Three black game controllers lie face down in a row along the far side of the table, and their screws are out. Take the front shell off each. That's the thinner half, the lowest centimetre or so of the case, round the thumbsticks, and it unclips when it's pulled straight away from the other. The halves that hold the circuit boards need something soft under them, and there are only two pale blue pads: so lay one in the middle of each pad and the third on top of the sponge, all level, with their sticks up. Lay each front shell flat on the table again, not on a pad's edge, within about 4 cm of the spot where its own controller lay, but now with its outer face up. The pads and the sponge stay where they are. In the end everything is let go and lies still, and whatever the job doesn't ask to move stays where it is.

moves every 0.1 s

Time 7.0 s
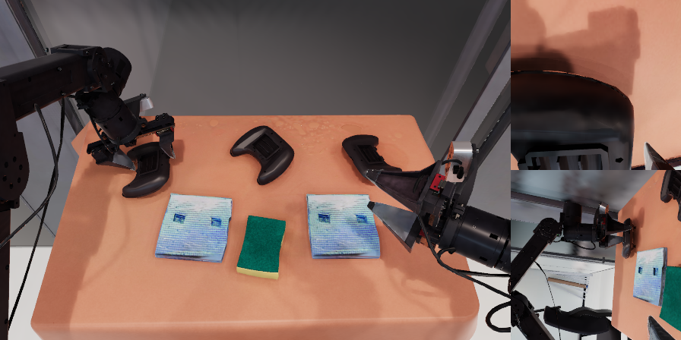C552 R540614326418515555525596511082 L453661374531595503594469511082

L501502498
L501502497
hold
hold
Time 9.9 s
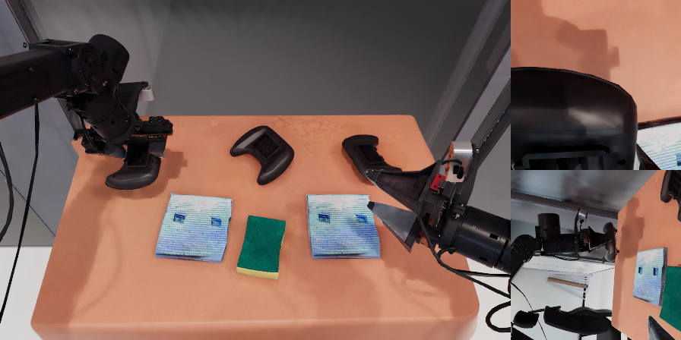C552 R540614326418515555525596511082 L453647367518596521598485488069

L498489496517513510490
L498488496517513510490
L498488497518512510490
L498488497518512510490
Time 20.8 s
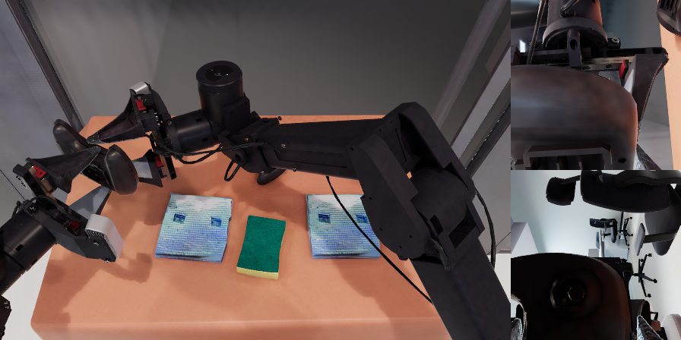C552 R448614338408504461503600503069 L451614336550501586500600499069

R524527563518517488490 L497503499
R524533569521520487490 L498503499
R523532567516522489490 L498501499
R518530542512513488460 L499497500
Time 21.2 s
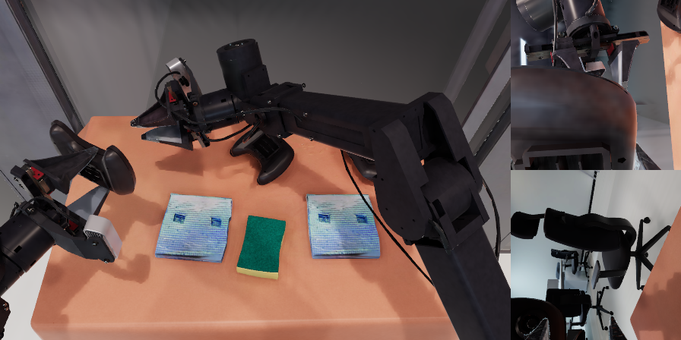C552 R456624360404523483519596521028 L450614336549500587499600500069

R498517510515501490466 L500503500
R496515509518500489479 L500503500
R500500500500500500500 L500503500
R500500500500500500500 L500503500
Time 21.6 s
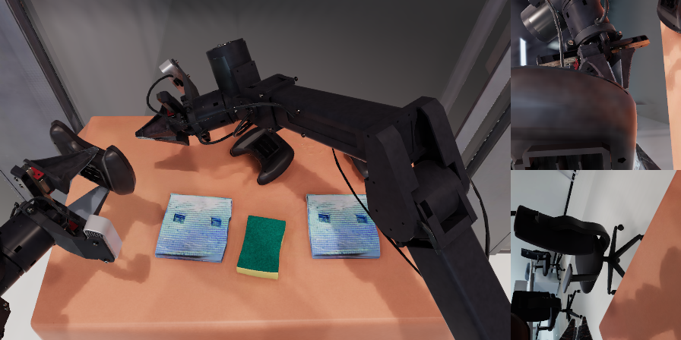C552 R454628361406532486527591532000 L450614336549501587500600499069

R499495501 L500502500
R500494501503499500500
hold
hold
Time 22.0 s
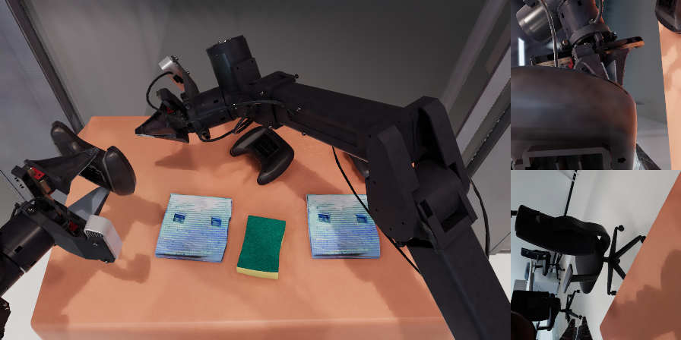C552 R454627362406532487526590534000 L450615336549501587500600499069

hold
hold
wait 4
R502497497498500502540
R504496495497499503540
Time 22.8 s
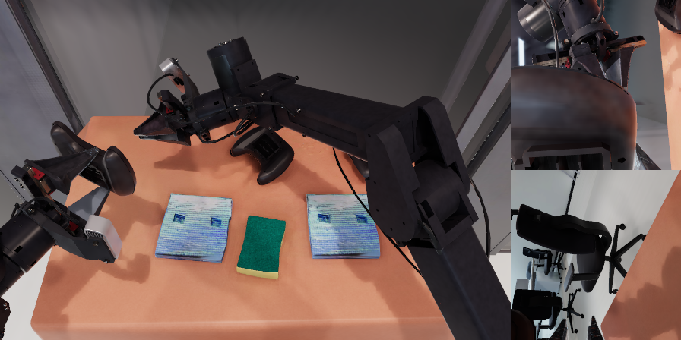C552 R455627361406532485526591533021 L450615336549501587500600499069

R508490490492499506540
R512483487489498509540
R514479485487498511538
R515479484486498511523
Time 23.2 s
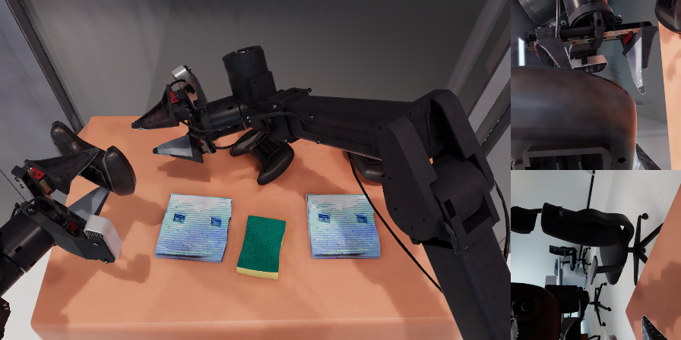C552 R459624355404520479516597518078 L450615336549501587500600499069

R515479483486497511508
R513480485488497510500
R510484490492499508500
R505487491494500506500
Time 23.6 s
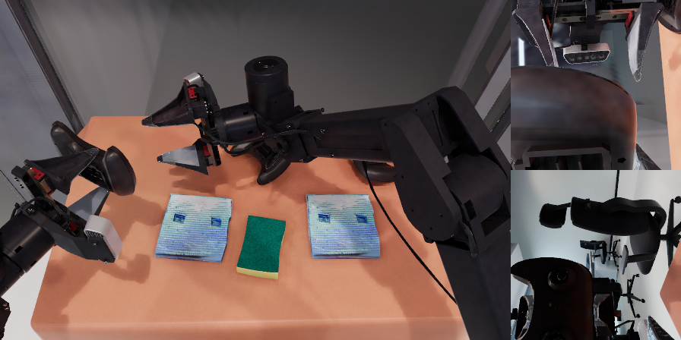C552 R464619350404507475506600504081 L450615336549501587500600499069

R502489490495500504500
R501491490496500503500
R500492490497500503500
R500493494498500503500
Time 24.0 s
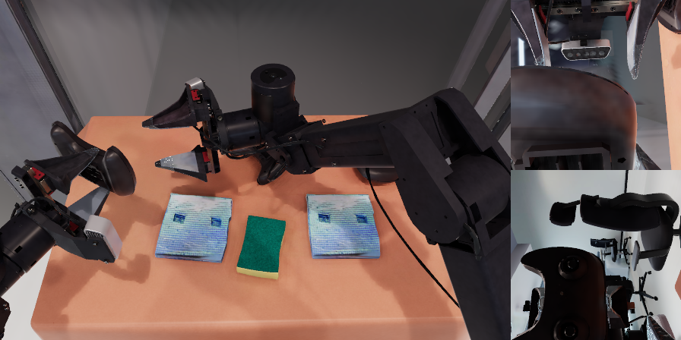C552 R464617347404502474502600499081 L450615336549501587500600499069

R499494495
R497496494
R496497493
R497496496
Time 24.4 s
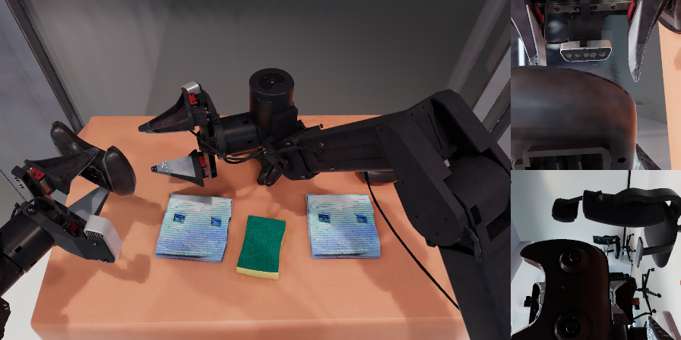C552 R463617344404501472502600498081 L450615336549501587500600499069

R499496500
R500497502
R500497502
R500497502
R500497502
